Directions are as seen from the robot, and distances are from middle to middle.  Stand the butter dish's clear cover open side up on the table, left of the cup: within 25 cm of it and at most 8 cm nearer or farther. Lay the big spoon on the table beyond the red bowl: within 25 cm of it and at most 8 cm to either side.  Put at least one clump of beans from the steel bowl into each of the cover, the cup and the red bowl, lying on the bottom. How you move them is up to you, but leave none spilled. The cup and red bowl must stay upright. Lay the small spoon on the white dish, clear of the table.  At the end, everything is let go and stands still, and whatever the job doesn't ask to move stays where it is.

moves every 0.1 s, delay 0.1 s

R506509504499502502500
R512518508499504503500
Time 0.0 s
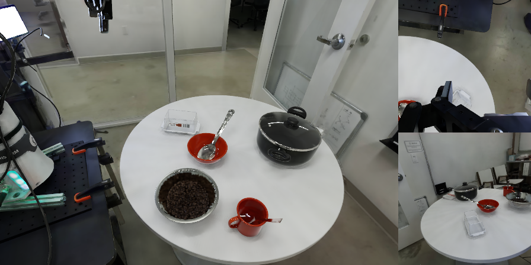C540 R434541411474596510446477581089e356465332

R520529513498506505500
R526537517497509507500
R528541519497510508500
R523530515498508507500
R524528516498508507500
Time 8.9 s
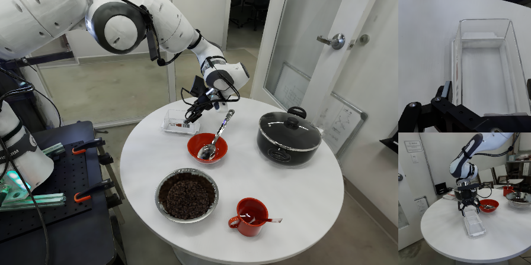C540 R490647451432573510514500599089e450531392

R501501500500500500460
R501501500500500500460
R501502500500500500460
R501502500500500500460
R501502500500500500460
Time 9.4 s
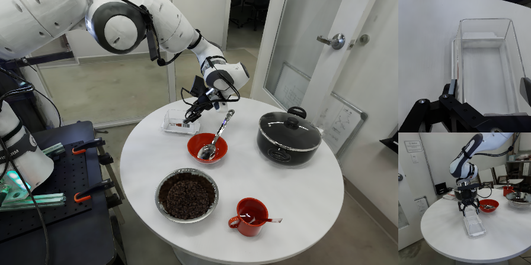C540 R490647451432573510514500599077e450531392

hold
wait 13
R501490500
R500479500
R500466506495501494490
R498454511491502488490
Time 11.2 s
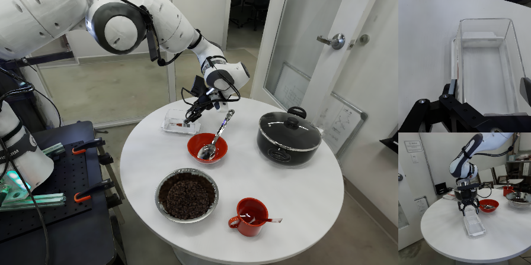C540 R491646452433573510514500599077e449530392

R496451516486504482490
R490453516482504479490
R485459514481505477490
R484466510481506477490
R485473507482507476490
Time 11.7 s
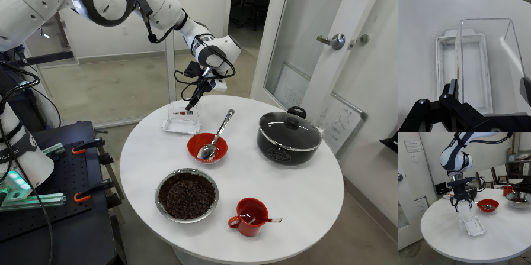C540 R493636462451587502519509598077e441519399

R486477504483508476490
R487480504485508476490
R488481505486508476490
R489482506487508476490
R489482507487508475490
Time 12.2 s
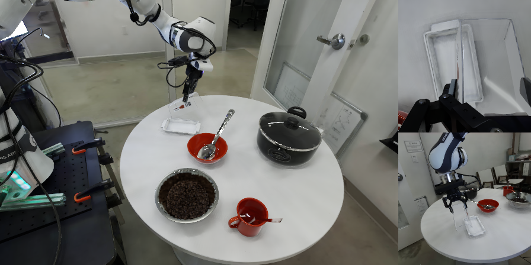C540 R492633469478597487530519594077e427510408

R490483507488508475490
R490484508488508475490
R491484509489508475490
R494486510489509474490
R496490512490508474490
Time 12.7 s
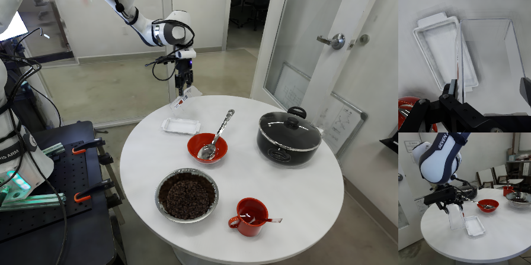C540 R490630476507596473543522588077e414509417

R498494513490508473490
R500497516491507473490
R502498518491507472490
R502500518491507472490
R503501519491507472490
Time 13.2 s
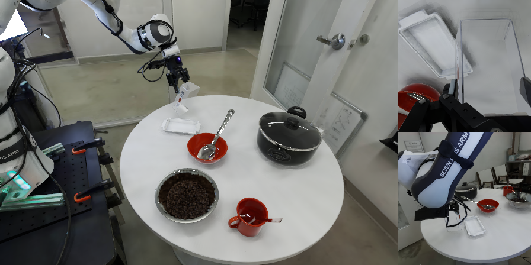C540 R488631482534586461555516582077e401517424

R503503519492506472490
R504504519493506472490
R505501514495505479490
R505502511496504484490
R506501508497504487490
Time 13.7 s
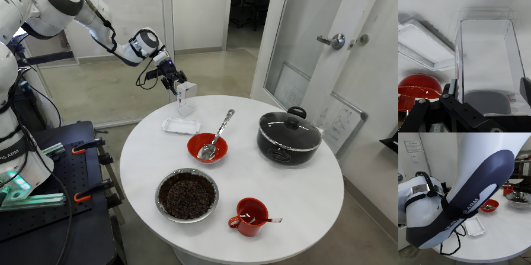C540 R487636488554569452562506578077e394534430

R507499506498504489490
R506496505499503492490
R505496503500503494490
R505496501500503496490
R505497499500503497490
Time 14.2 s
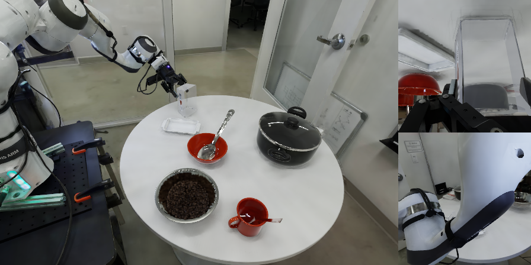C540 R487639491561562450562502578077e394544430

R505499498500503498490
R504502498501503499490
R504502498501503499490
R504502497501503499490
R503502497501503499490
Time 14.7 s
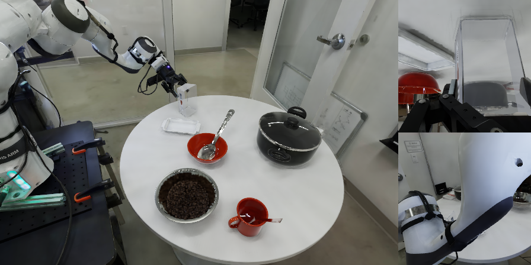C540 R488639491561561450563501578077e395547430

R503502496501503500490
R503502496501503500490
R502501496
R501501497
R498501498
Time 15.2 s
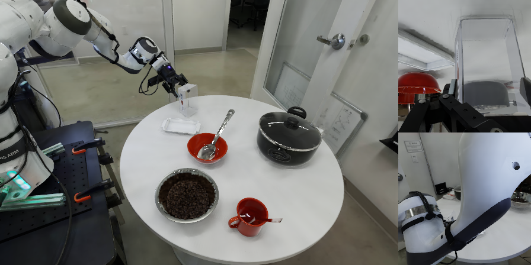C540 R489639491561560449564500577077e396548429

R498501499
R497501499
R497501499
R497501499
R497501499
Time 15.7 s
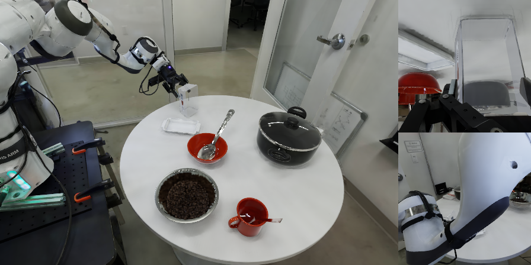C540 R489639491561560449564500577077e397548429

R497501499
R497501499
R497501499
R497501499500500501514
R497501499500500501512
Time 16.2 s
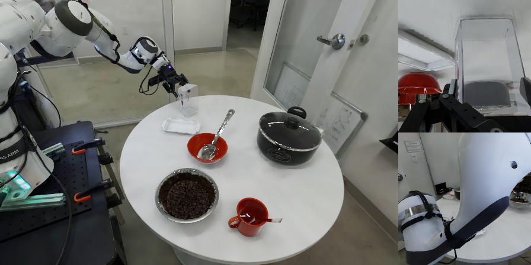C540 R489639491561560449564500577077e397548429

R497501499500500501512
R500497499500500499505
R504492500
R505491500
R505491500
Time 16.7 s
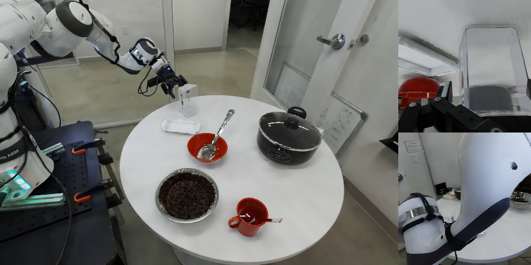C540 R487642490559562448565501576089e397548429

R504492500
R501494501
R499496501
R498498500
hold
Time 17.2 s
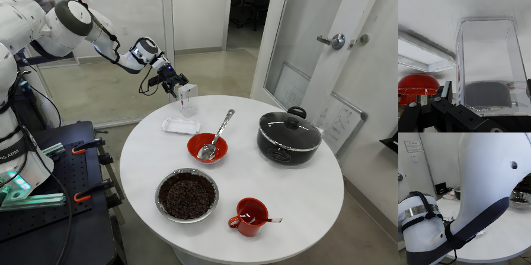C540 R489640491561560448565500576089e397548429

hold
hold
hold
hold
R501501502
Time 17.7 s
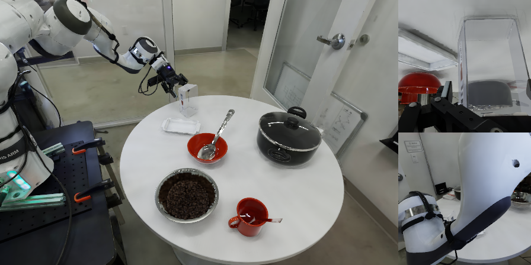C540 R488639490561560448565500576089e396547429

R501501502
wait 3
R494494506
R487487512501500501500
R482474515506501506500
R479464517510502511500
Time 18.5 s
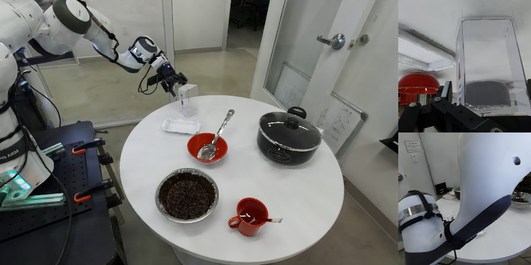C540 R488638492561561449564499577089e396545429

R483462509515503516500
R488464501518503521500
R492469491519503523500
R493474486519503524500
R493479483519503524500
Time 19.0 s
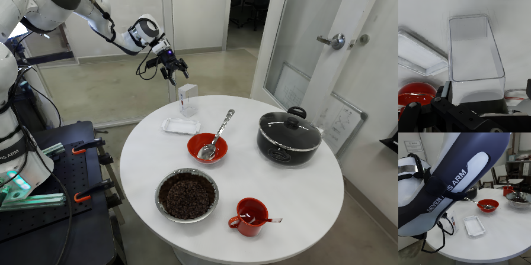C540 R486625497550578462566494575089e395526428

R493481482519502524500
R493484481520502524494
R495485480520501523494
R496487478521501523486
R498488477521501522490
